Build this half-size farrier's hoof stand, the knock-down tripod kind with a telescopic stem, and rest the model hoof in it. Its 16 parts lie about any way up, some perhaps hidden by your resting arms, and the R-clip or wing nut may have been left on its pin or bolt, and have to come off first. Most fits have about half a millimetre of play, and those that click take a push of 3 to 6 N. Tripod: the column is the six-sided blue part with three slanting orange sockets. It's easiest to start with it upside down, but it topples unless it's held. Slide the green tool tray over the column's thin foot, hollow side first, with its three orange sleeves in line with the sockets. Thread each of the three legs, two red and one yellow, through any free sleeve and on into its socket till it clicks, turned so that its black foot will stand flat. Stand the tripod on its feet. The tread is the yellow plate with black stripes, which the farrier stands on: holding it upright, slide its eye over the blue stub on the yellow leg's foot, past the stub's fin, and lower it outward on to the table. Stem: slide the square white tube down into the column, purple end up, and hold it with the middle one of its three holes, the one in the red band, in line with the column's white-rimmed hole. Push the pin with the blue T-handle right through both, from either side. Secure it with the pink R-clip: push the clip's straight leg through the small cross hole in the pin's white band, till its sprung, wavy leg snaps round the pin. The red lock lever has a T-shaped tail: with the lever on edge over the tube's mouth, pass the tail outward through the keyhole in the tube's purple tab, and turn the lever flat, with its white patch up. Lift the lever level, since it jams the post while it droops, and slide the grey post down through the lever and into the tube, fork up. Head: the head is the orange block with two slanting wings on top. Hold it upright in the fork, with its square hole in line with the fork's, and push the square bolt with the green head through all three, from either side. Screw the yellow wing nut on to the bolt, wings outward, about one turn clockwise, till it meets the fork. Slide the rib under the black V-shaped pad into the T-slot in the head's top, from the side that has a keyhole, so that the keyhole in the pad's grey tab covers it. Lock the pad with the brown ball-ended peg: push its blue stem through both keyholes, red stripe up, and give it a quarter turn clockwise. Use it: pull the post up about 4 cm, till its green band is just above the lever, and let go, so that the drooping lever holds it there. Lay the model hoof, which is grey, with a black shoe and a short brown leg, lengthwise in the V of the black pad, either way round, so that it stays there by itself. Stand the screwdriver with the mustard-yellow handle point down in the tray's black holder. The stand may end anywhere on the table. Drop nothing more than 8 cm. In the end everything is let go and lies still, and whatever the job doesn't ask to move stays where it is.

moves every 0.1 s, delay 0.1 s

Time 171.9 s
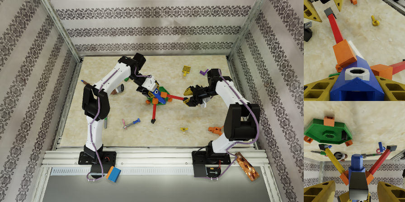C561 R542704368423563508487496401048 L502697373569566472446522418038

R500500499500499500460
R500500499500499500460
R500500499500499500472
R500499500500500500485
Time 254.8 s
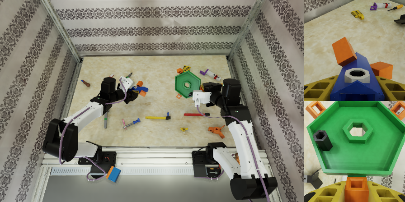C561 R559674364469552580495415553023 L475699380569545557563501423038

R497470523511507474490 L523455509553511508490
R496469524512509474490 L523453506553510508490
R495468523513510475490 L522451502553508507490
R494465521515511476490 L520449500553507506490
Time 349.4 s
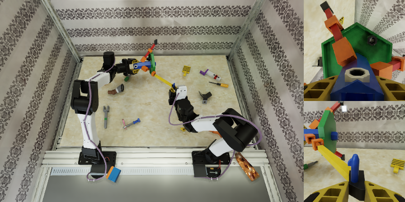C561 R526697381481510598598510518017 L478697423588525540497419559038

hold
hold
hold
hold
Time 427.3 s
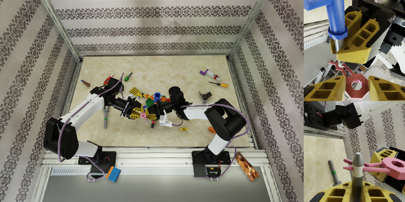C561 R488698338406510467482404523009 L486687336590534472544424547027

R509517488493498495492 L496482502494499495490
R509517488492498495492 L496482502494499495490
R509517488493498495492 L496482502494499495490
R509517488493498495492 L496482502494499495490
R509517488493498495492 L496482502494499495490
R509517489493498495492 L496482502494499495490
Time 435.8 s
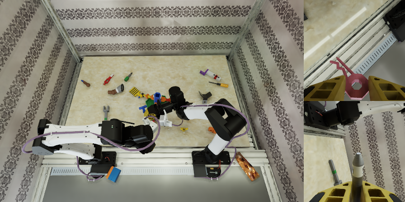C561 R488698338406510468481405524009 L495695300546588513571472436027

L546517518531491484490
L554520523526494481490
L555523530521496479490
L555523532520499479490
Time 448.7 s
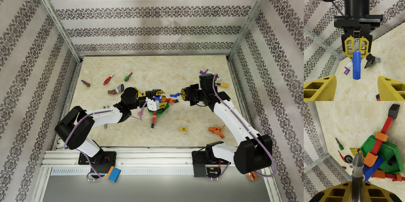C561 R537694371445567551513567427010 L515687359597509524512566426048

L518501505
L521500506
L521498506
L519496505501500497500
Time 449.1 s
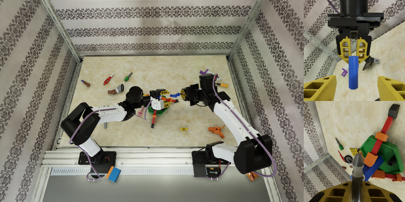C561 R537694371445567551513567427010 L521689361597511523510566425048

L517496505501500497500
L512495504501500497500
L510493503501499497500
L508493503501499497500
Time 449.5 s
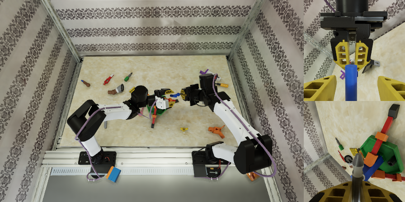C561 R537694371445567551513567427010 L526690362597511522510566425048

L509493503501499497500
L509496503501500497500
L509497503
L509496502
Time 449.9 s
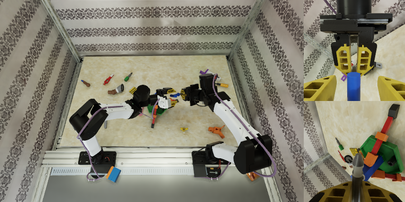C561 R537694371445567551513567427010 L529689363597511523510566426048

L506494501501499497500
L504492500501499497500
L502493500500499497500
L501493501500500497500
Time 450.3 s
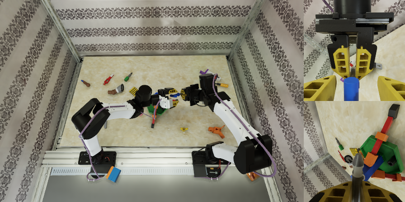C561 R537694371445567551513567427010 L530690363597511523510566426048

L501494501500500497500
L501494501
L500495500
L500496500
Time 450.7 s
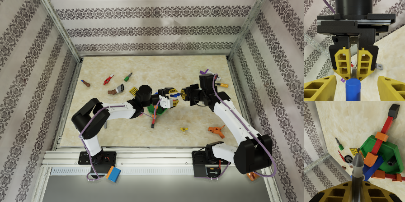C561 R537694371445567551513567427010 L531689363597510523511566426048

L500497500
hold
hold
hold
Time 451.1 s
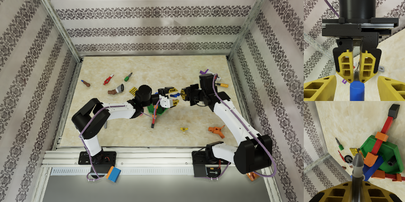C561 R537694371445567551513567427010 L531688364597508523512566426048

hold
hold
L500501500500500500460
L500502500500500500460
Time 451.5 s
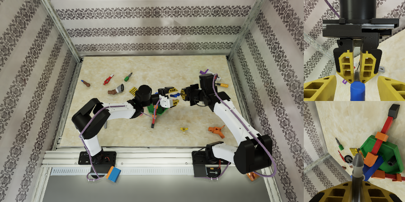C561 R537694371445567551513567427010 L531688364597508523513566426038

L500501500500500500472
L499501500500500501488
L499501500500500501488
L499501500500500501488
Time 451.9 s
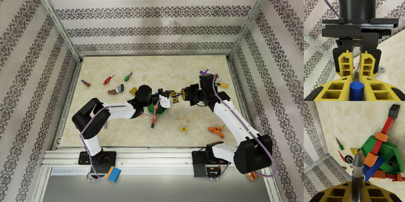C561 R537694371445567551513567427009 L531688364597507523513566426013

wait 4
R500500500500500500531
R500500500500500500531
R500500500500500500523
hold
hold
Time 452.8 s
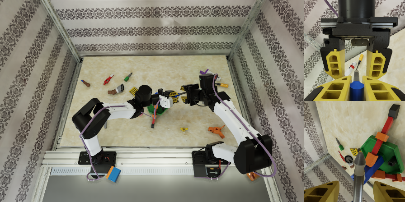C561 R537694371445567551513567427039 L531688363597508523512566426013

hold
R503498498
R506495496
R513488490
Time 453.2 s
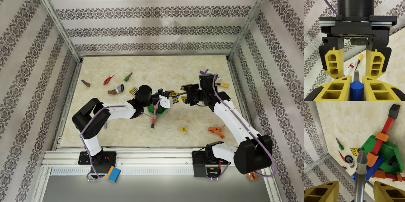C561 R537693371445566551513567427039 L531689363597509523512566425013

R518483486 L500498499
R525488491503495496510
R527497496505490493510 L500498500
R531515510509482488506 L500498500
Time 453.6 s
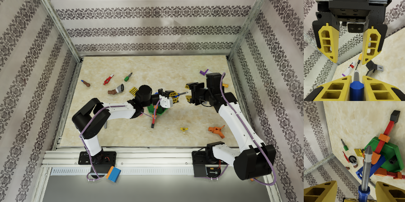C561 R544687370447565555513570430046 L531689363597509523512566426013

R533526521513476484500
R536533532518470481500
R536534537523466479500
R536527542528463479500
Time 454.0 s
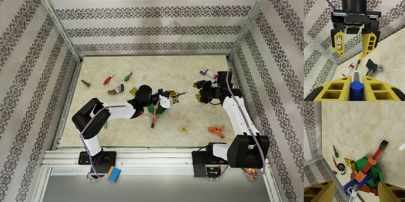C561 R557695376450569552534571439049 L531689363597509523512566426013

R536523546532462478500
R537522548533461478500
R538525548533462478500
R539527547533462478500
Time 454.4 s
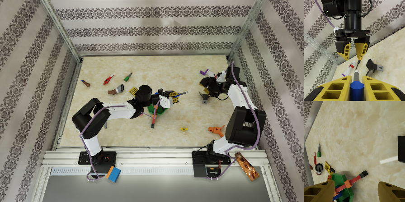C561 R571704389448568551564571470049 L531689363597509523512566426013

R539529545533463479500
R539529544532463479500
R540530543531463479500
R539532541530464479500
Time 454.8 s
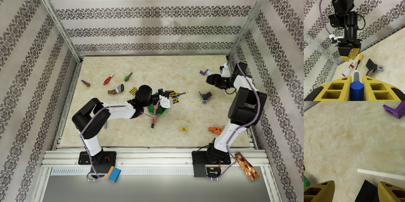C561 R585713405447566553582556512049 L531689363597509523512566426013

R538536537527464480500
R536540532524465481500
R535543529523466482500
R528541521519469486500
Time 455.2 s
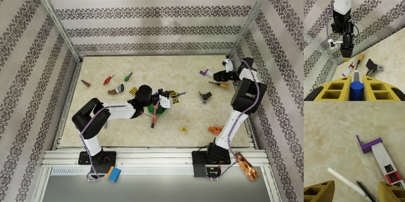C561 R601720422448564556583522551049 L531689363597509523512566426013

R522538515515473489500
R511531503508479495500
R502527495503485500500
R495523488499490504500
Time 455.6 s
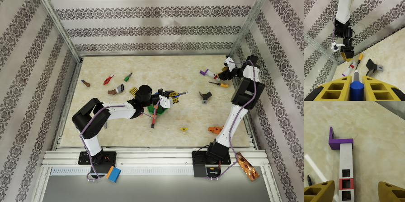C561 R611726431447564556570495571049 L531689363597509523512566426013

R493522487497494507500
R493522487495496508500
R494521488495497509500
R494521488495498509500
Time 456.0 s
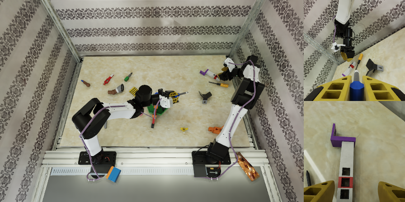C561 R611727431446564555566491575049 L531689363597509523512566426013

R495522489495498509500
R496520490495499508500
R496515492496500506500
R497505495498500504500
